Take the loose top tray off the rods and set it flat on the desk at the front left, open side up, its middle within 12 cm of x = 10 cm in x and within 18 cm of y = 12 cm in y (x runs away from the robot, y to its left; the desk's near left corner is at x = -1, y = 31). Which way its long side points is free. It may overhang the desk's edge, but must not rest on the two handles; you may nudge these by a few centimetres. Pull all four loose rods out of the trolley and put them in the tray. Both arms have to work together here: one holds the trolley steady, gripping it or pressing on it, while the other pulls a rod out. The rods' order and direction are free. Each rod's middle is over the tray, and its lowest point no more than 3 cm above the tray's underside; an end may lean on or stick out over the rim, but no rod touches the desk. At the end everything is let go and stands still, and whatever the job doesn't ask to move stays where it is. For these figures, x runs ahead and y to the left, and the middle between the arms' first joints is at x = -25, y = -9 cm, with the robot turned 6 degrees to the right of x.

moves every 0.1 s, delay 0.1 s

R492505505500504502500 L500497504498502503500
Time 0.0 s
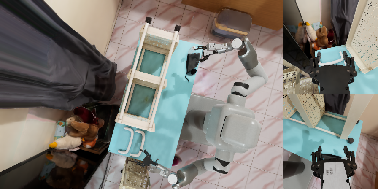C587 R589849329418556487485501599070e694848289 L492849160416529546548500588070e613873138

R483509509500507504500 L500493507495504507500
R469516514500513507500e487519490 L500489512491508511495
R458521520500517510500e478528486 L500486516489510514495
R454525518499517510500 L500486518487511517493
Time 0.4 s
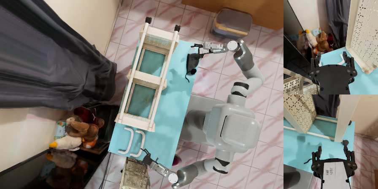C587 R578856337413549505504499600070e689855286 L491843165417520551555518582066e613873135

R452524518500518511500 L500485520487512518500
R462518513500514509500 L500485520486512518494
R472513506498509507500 L500484520486512518500
R486505504499504504500 L500482520486513518494
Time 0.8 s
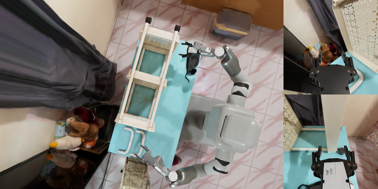C587 R563864345411538524526499597070e678865280 L492836174423508563558549565059e611870130

R495502500 L499481520486513519495
L498481520486512519493
L499482520486512519495
L499481520486512519494
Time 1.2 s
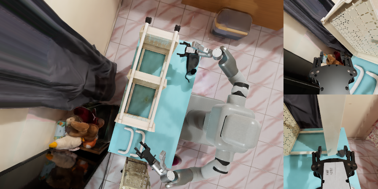C587 R562864345410537524526500597070e676867278 L492828182435502576550576542052e603867124

L498481520487512519500
L499480520487513519494
L499481520486512519495
L498480519486512519494
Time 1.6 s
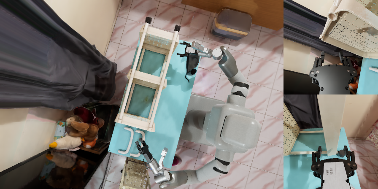C587 R562864345410537524526500597070e676867278 L492820191449501586531593517045e592862121

L498479520486512519500
L498480518487511518494
L499481517488511517500
L498486512491508513500
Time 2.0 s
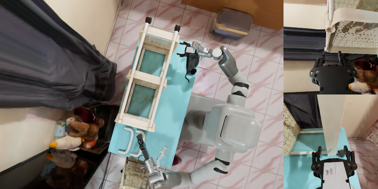C587 R562864345410537524526500597070e676867278 L493813199464506593507600496038e580855120

L498488509494506510500
L499494505496503505500
L498498501
hold
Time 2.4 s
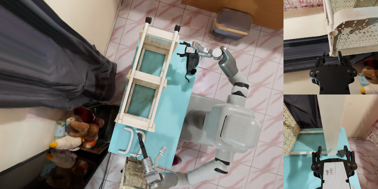C587 R562864345410537524526500597070e675867279 L493810201469509595497599490038e574851120

hold
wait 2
R492503502 L496501510500499500492
R483507504 L492503521500498500492
R476509505 L491502531501500500488
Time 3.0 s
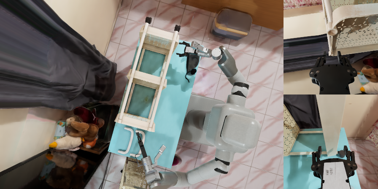C587 R559866346410537524526501596070e673868280 L490811205466510594498599489031e572852123

R473510506 L491502534501500500492
R476508505500500500492 L491501529501500500492
R479507504500500500492 L494500525
R488504503500500500460 L496499514501501500478
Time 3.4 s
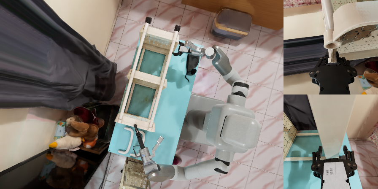C587 R549869348410537524526501596064e668870284 L487812216466510594497599489021e569853130

R496501501500500500460 L500499506501501500479
R500500500500501500460 L500499501501500500490
R500500500500501500460
R500500500500500500460
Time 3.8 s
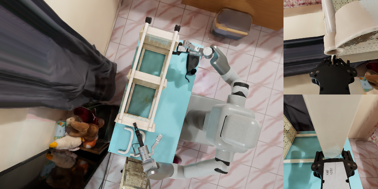C587 R548870348410537525527501596048e666870285 L486812217466509594497599489003e568853131

R500500500500500500460
L499499493502500499497
L497499486504500499497
L495498479505500498497
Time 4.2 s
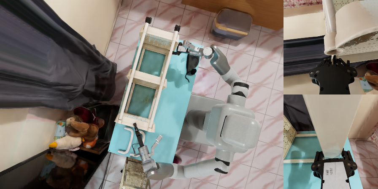C587 R548870348410537525527501596048e666870284 L486812215467507594498600492003e568853131

L494498476506500498497
L495486482504499499497
L496474488
L497470489
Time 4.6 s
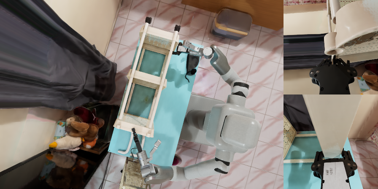C587 R548870348410537525527501596048e666870284 L484808209467503594501600497003e569852128

L497475488
L497487491
L498493496
L499497498
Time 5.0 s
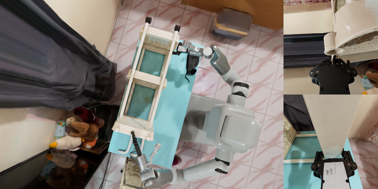C587 R548870348410537525527501596048e666870284 L483803206467503594501600497003e566849127

L500497499
L500497499
L500497499
L500498499
hold
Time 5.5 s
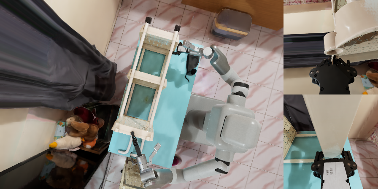C587 R548870348410537525527501596048e666870284 L483802206467503594500600497003e566849126

hold
L507502498495499501498
L514506497491498502498
L525511495484497504498
L532516493479496504498
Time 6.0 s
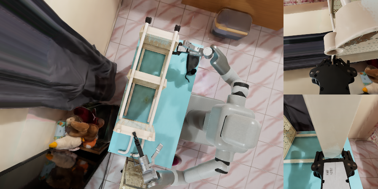C587 R548870348410537525527501596048e666870284 L488805204464514592498599485003e568846121

L534514491476495504498
L533514491475494504498e515467457
L530512492475493504498e512458458
L528514491473493504498
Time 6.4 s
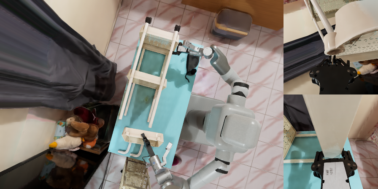C587 R548870348410537525527501596048e666870284 L501810200454542579497588452003e572837109

L528516494473494503498
L528518497473494504498e495459486
L529530508476498504498e497458486
L527542513478500503498
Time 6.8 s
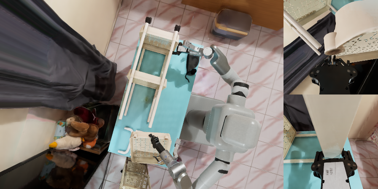C587 R548870348410537525527501596048e666870284 L512819199446564555499564424003e570823103

L527550519481502501498
L526551522482504502498
L526551524483505501498
L526551524484505501498
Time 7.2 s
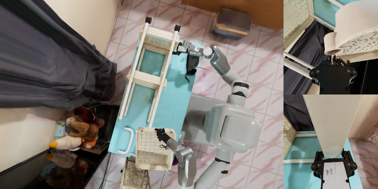C587 R548870348410537525527501596048e666870284 L522840207447575539496544410003e564811107

L525551522484505501498
L526553522483505501498e464459546
L526555520482504502498e462456561
L524557516481504502498
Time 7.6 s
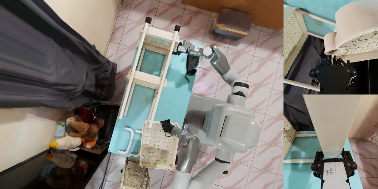C587 R548870348410537525527501596048e666870284 L533861216447581525491524403003e552799125

L525560507481502502498
L525563500481500502498e482482588
L523561494482500502498
L520557492483499502498
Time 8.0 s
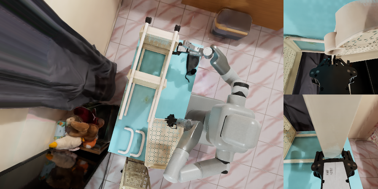C587 R548870348410537525527501596048e666870284 L542885217445583504491499400003e543792154

L516547493488499501498e502511557
L509535496493500501498
L503525497497500500498
L502520498e503504516
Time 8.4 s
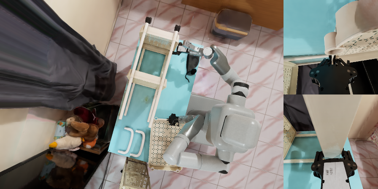C587 R548870348410537525527501596048e666870284 L546900216444583494493488401003e544795173

L501511499499500500524e503498513
L499502499499501501523
L499501500500501501518
hold
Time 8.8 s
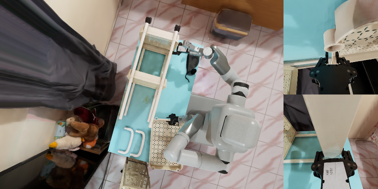C587 R548870348410537525527501596048e666870284 L546903216444583494493488401025e544796175

hold
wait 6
L507490501504500499505
L513481502508500498500
L509476506513495494507
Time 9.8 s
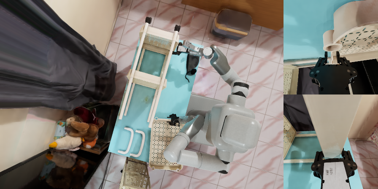C587 R548870348410537525527501596048e666870284 L549900216445584498492493401029e544795171

L502477508517490490505e496487454
L490485509517485486500e498496446
L481492510515483485500
L476496510514481484500
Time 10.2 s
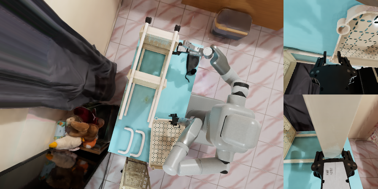C587 R548870348410537525527501596048e666870284 L548894219462592509511515402034e543794154

L477497510514481483500
L476497510514481483500
L476497510514481483500
L476497509514481483500
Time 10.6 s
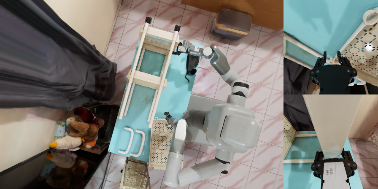C587 R548870348410537525527501596048e666870284 L541893224483596520540526412034e545802137

L476497509514481483500
L476498509514481483505
L476498509514482483505
L476498509513482483500
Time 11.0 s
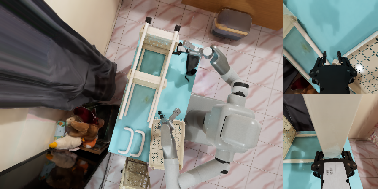C587 R548870348410537525527501596048e666870284 L533893228501593537567527431038e548810129

L476498509513481483500
L476498509514481483500
L476499507514482483500
L477499507512483484500
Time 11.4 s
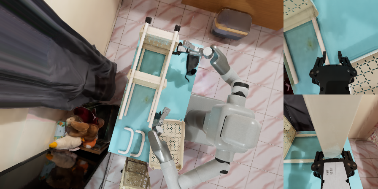C587 R548870348410537525527501596048e666870284 L525891233512582556588518455038e550818127

L478499506511483485500
L482499505509487489500e506519499
L487500504507491492500e505516500
L494499503504496496500
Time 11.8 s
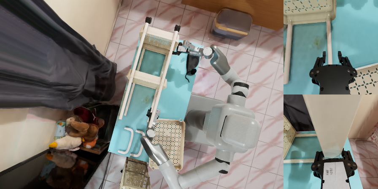C587 R548870348410537525527501596048e666870284 L519891236514572568596506474038e552823126

L497499501
L498499500
L498499500
L498499500
L498499500
hold
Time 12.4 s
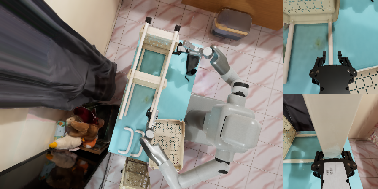C587 R548870348410537525527501596048e666870284 L518891236514571569597505475038e552825127

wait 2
L501505506
L502510513
L506520525
L508527532
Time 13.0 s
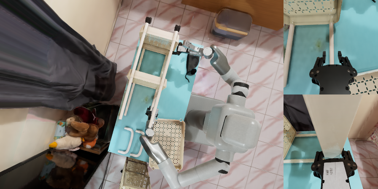C587 R548870348410537525527501596048e666870284 L518894241513571569597506476038e551827131

L510528531499501499492
L508526526499501499492
L504520518500500499492
L503516511
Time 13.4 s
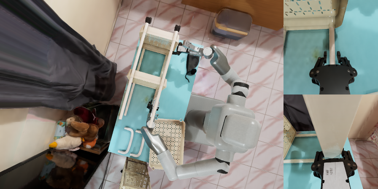C587 R548870348410537525527501596048e666870284 L522904252515571569597505474030e550832140

L501510504500500500477
L501504501499500500478e502506501
L500502499499500500487
L500501499500499500490
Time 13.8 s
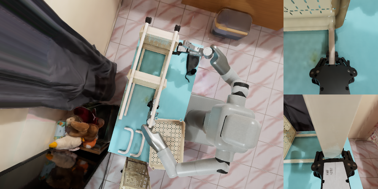C587 R548870348410537525527501596048e666870284 L522906253515571569596505474018e550834142

L500502499500499500490
L500501499500500500490
L498501489
L495501480
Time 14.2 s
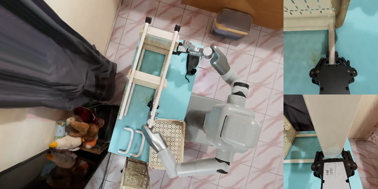C587 R548870348410537525527501596048e666870284 L522906253515570569596506474018e551834141

L492499470
L491497467
L493475474
L494455481
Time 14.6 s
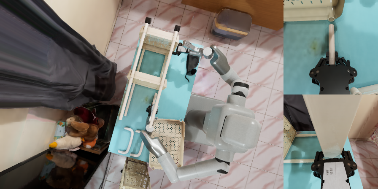C587 R548870348410537524526501596048e666870284 L519904240515572568597504475018e552832134

L494453490
L495464492e503492487
L499481496e503499493
L499492500
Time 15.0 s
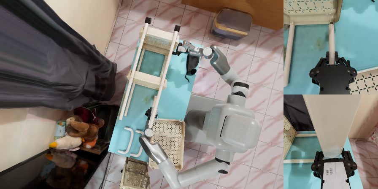C587 R548870348410537524526501596048e666870284 L517889237514571569597505475018e552827128

hold
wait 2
L503499490500499500490
L506499481500498500490
L509499464500495501490
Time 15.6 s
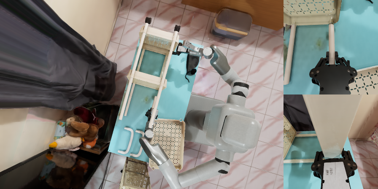C587 R548870348410537524527501596048e666870284 L518890234513571569597505476018e555826122

L513498452500494501490
L515499441500494501490
L516499438500493501490
L517499436500493501490e549484455
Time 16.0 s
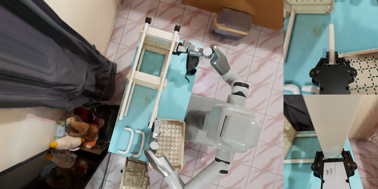C587 R548870348410537524527501596048e666870284 L523889212506571570599507485018e568822106

L518499436500493501490e551480460
L516509442500493501490
L513519448500494500490
L509531467499497499490
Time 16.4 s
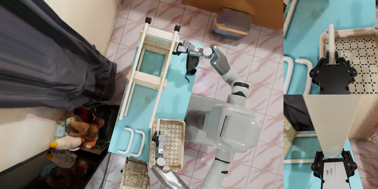C587 R548870348410537524527501596048e666870284 L529891189498570571599509493018e582816094

L504540483
L502532496
L502523499
L500511500
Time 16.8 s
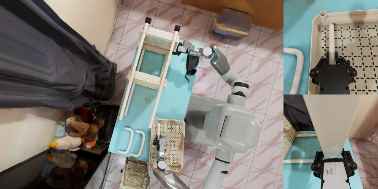C587 R548870348410537524527501596048e666870284 L530904185498571570599509494018e584817093

L501505500
hold
hold
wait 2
L500500500500500500514
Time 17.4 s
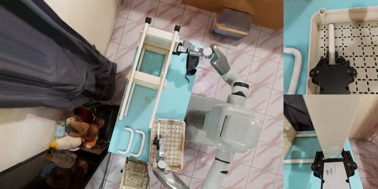C587 R548870348410537524527501596048e666870284 L530905185498571570599508494018e584818093

L500500500500500500512
L500500500500500500509
hold
hold
